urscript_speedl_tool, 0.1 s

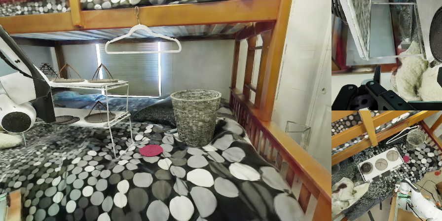R -646 207 771, -56 6 83, 0 100 -8, 77. Camera 587, -1 31 95, 100 2 0

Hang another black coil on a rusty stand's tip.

speedl(in_tool([0.001, 0.032, -0.011, 0.02, 0.06, 0.01]), a=5)
rq_move(32)
